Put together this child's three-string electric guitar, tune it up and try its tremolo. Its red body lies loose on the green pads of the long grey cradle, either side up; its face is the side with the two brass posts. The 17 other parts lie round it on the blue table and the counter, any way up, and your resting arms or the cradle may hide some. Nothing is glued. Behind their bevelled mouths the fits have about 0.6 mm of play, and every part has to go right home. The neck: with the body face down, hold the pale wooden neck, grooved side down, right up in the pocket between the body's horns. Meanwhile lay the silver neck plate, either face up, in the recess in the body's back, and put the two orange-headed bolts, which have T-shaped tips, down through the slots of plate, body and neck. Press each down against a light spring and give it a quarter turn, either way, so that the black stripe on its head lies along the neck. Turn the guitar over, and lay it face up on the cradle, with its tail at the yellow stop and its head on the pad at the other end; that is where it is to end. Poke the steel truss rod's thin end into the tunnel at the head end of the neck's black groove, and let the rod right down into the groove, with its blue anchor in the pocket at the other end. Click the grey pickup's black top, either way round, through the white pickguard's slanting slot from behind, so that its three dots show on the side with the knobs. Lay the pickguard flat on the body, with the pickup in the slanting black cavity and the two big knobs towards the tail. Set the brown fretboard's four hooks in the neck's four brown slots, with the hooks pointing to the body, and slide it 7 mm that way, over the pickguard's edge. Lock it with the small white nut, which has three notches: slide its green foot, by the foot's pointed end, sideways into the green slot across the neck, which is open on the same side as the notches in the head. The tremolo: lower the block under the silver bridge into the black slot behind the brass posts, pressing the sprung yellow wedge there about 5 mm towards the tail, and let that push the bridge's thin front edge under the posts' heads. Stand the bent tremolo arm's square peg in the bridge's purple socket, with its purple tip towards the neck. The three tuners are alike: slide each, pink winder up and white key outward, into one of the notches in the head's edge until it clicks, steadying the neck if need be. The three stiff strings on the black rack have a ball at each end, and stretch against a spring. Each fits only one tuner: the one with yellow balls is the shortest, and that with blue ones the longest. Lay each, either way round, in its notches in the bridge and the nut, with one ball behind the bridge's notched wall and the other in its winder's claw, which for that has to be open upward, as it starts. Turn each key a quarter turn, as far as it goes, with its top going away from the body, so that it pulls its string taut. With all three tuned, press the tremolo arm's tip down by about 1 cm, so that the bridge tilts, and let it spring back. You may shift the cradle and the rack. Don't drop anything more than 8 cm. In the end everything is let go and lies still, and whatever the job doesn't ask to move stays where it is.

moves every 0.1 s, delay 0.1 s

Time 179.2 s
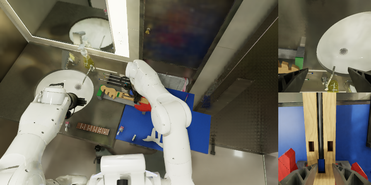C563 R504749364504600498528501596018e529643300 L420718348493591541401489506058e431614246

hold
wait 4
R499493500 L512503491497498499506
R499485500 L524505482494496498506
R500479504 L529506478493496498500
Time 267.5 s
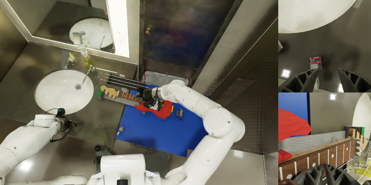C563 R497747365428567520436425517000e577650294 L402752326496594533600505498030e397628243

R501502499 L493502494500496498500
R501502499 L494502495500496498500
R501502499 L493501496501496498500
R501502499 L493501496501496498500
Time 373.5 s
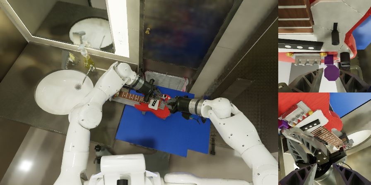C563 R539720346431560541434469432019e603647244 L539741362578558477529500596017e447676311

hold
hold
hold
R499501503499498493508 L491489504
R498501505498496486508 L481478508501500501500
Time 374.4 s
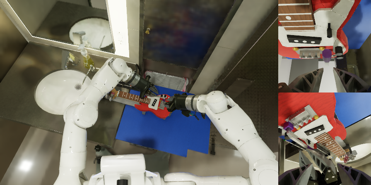C563 R538720347440572535433479429032e599642249 L531735366575563480528498596017e444671310

R500500504499498494500 L481496513504499505500
R500500503499497494508 L481497513504499506500
R500501503498496491508 L475498517506498508500
R498499505498496490500 L470494522508497509500
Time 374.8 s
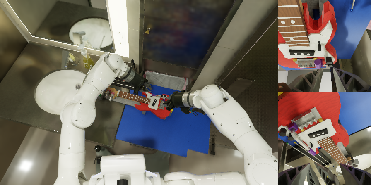C563 R538721348447579531434485426039e594637253 L522733372569571486526493596017e443667310

R499500503498498494500 L479496515505498506500
R499501503498497493505 L480499513504498506500
R499501503497496491505 L473501518506498509500
R497499504497495490500 L469499522508497510500
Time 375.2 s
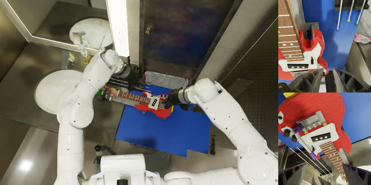C563 R538721349456586526436490424044e588632258 L511732379561579494524488596017e441663309

R499500504498497494500 L480499515505498506500
R499500504498497494500 L481504513504498505500
R500501503497496492500 L474508517506498508500
R498499504497495490500 L470508520507498509500
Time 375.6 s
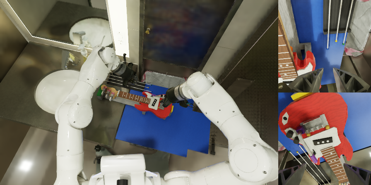C563 R537721351465591520440495420045e581628263 L502733386552585503523482596017e441661308

R499500504498497494500 L481504513505498505500
R498499504498497494500 L481508513505498505500
R500500504497496492500 L475513516506498508500
R497499505497494491500 L471515518506498509500
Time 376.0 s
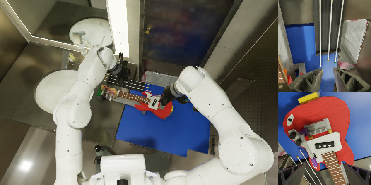C563 R537721352474595515444498417045e574626268 L492736392543589512522476595017e440660307

R499500503498497494500 L482509512504499505500
R498500503497497494500 L483512512504499505500
R499500504496496492500 L477517515506498507500
R498499505496495491500 L473521516506497508500
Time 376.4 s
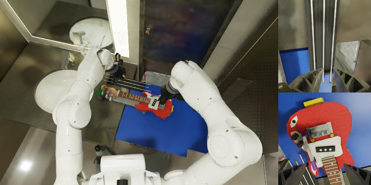C563 R537721352484598510449500414045e566624273 L483741399534592520523471593017e440660307

R499500504497497495500 L483514509503498505500
R498500504497496495500 L483514510503499505500
R499500504496495492500 L478519515505498507500
R497500504496495492500 L475521516506498507500
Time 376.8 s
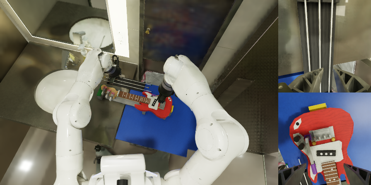C563 R537721354494600503454500411045e559624278 L474747404525593528523467591017e440661308

R498500504497497495500 L483515509504499505500
R499500503 L486513506503499504500
L486512508503498504500
L487512507502498504500
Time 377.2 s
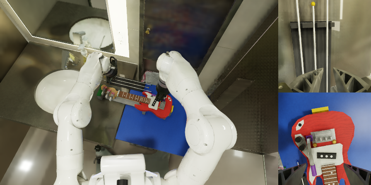C563 R536720355500600500457500410045e553625281 L467753409518592534524462589017e440663308

L490510506502499503500
L492507506502500502500
L492506504501500502500
L494505503501499502500
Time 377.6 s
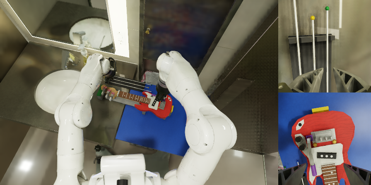C563 R536721355500600500457500410045e553625281 L463756411514592537524461589017e440664309

L495504504
L496505503501500501500
L495505503501500502500
L495504502
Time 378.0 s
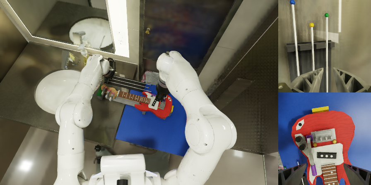C563 R536721355500600500457500409045e553625281 L461758413512591539525460588017e440666309

L497503501
hold
hold
hold
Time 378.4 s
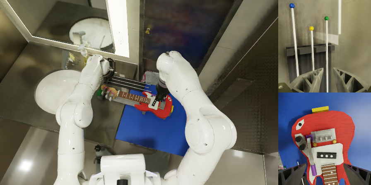C563 R536721355500600500458500409045e553625281 L460759413511591539525460588017e440667310

hold
L500508503
L500514505
L500515504
L500510505
L501508505500499500500
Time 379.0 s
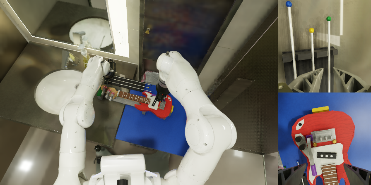C563 R536721355500600500458500409045e553625281 L460763415511592539525460588017e441672311

L501507504
L501504502
L501504502
L502506503
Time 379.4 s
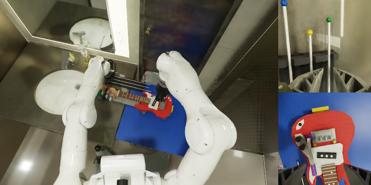C563 R536721355500600500458500409045e553625281 L460766416511592539524460588017e442677311

L502507502
L502505502
L501502501
hold
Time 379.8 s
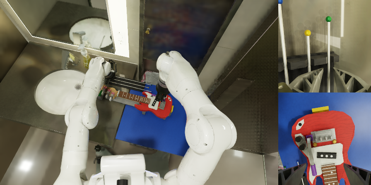C563 R536721355500600500458500409045e553625281 L460768417511592539524460588017e443681312

hold
hold
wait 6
L501501499500500500482
L501501500500500500482
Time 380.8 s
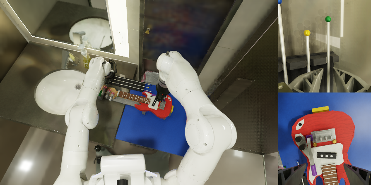C563 R536721355500600500458500409045e553625281 L461768417511592539524460588012e443681312

L500499501500500500494
L499498501
L499498501
hold
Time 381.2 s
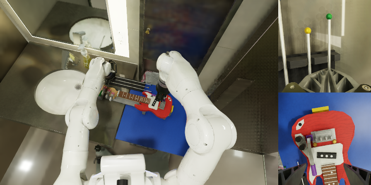C563 R536721355500600500458500409045e553625281 L461768417511592538524460588002e443681312

hold
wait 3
L500486496
L501473492499500500498
L504460482496500501498
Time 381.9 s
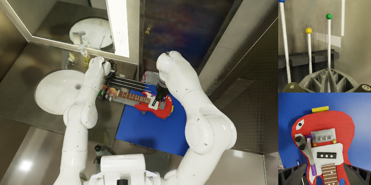C563 R536721355500600500458500409045e553625281 L461765416511592538524460588002e443676311

L507457472494501502498
L508454469494501502498
L507456468493500501498
L508460465493500502498
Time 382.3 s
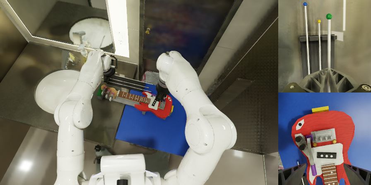C563 R536721355500600500458500409045e553625281 L463747406508595531525468591002e442658306

L509461463493501502498
L510474462492501502498
L509486464493501502498
L510492464493501502498
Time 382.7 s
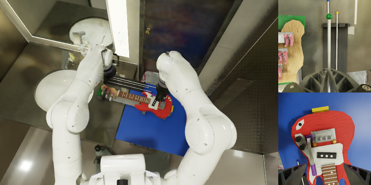C563 R536721355500600500458500409045e553625281 L466733391506598521526478594002e442646300

L512499465492501502498
L513506469492501502498
L511510474493501502498
L508506484495500502498
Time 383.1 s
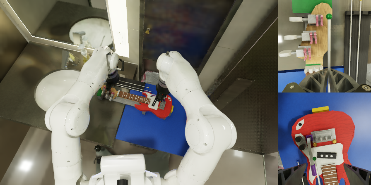C563 R536721355500600500458500409045e553625281 L470733378503599510528489595002e444641297

L507508490496500501498
L508511494496500501498
L507511495496500501498
L507509497
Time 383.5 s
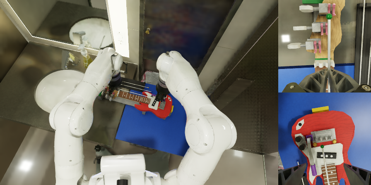C563 R536721355500600500458500409045e553625281 L473737374501600504528496596002e447643298

L506507497498500500498
L506507497497501501498
L505507497
L505507498498500500498
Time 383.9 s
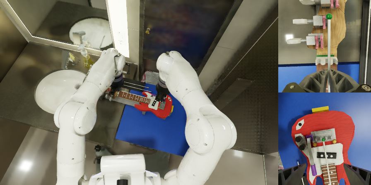C563 R536721355500600500458500409045e553625281 L475739373500600501529499596002e449646300

L504506498
L503504498
hold
hold
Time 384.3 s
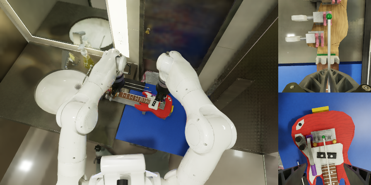C563 R536721355500600500458500409045e553625281 L476741372500600499529501596002e450647301

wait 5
L500503500
L500506500
L500508499
L499509498499500499498
L499507498
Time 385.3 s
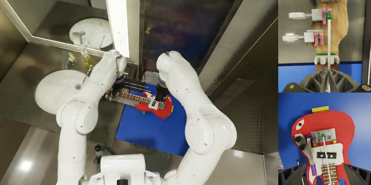C563 R536721355500600500458500409045e553625281 L476743372500600500529500596002e450648301

L499504499
L499502500
hold
hold
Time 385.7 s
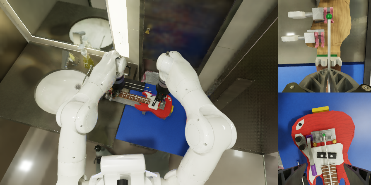C563 R536721355500600500458500409045e553625281 L476744372501600499529501596002e449648301

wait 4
L500503500
L500505500
L500507500
L500507499
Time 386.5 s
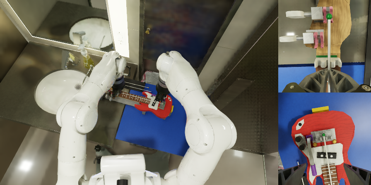C563 R536721355500600500458500409045e553625281 L476745372501600499529501596002e449649302

L499505499
L499502499
L499502499
L499502499
L499502499
L499502499
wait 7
L499502499500499501514
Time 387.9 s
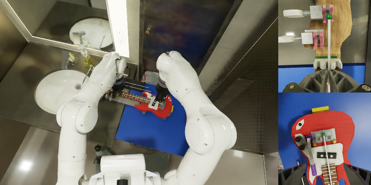C563 R536721355500600500458500409045e553625281 L476746372502600499529500596002e449649302

L499501499500499501508
L500502500500500500505
L500502500
hold
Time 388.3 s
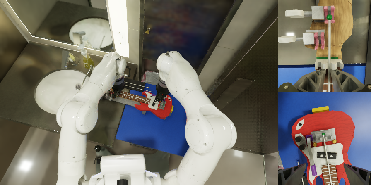C563 R536721355500600500458500409045e553625281 L476746372501600499528501596010e449649302

hold
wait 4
L500488501
L500474501
L508479517504500497500
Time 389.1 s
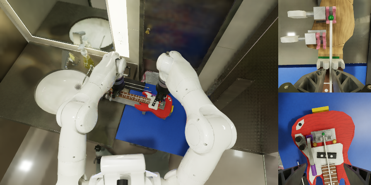C563 R536721355500600500458500409045e553625281 L475745371501600498528502596010e449649302

L515491531507500494500
L515501527506500494500
L514510525506499495500
L514518524505500495500
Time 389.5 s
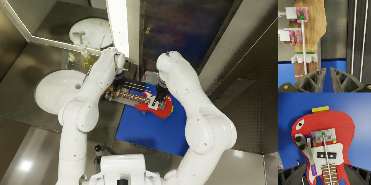C563 R536721355500600500458500409045e553625281 L479742381507600506528492596010e449653304

L512522521504500496500
L508513515503500497500
L506510511503500498500
L506511511503500498500
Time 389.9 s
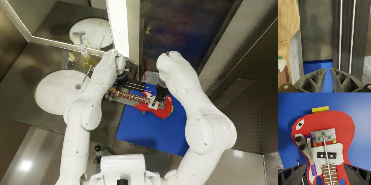C563 R536721355500600500458500409045e553625281 L483750389512599511527486595010e450660307

L505513509502500498500
L504510508
L503506507501500499500
L503504506501500499500
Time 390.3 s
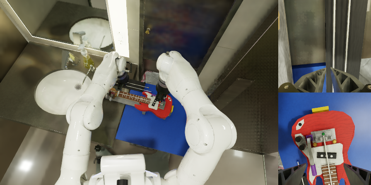C563 R536721355500600500458500409046e553625281 L485755392514598514526483595010e451664308

L502504505502500499500
L503504505
L502504503
L502504505501500499500
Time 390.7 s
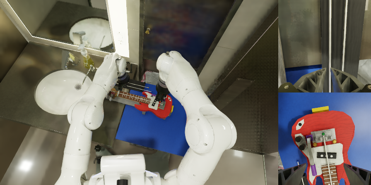C563 R536721355500600500458500409046e553625281 L486758394515598515526481595010e451667309

L502501503
L501499502
L501498501
L501497501
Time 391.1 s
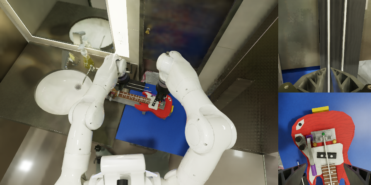C563 R536721355500600500458500409046e553625281 L486759395515598516526480595010e451668309

L501497501
L501497501
L500498501
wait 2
L502507501500500500507
L503513502500500500507
L502515500
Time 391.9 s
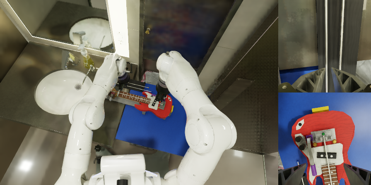C563 R536721355500600500458500409046e553625281 L487760395516597516526480595014e452669309

L500512501
L500509502
L501510502
L500506501
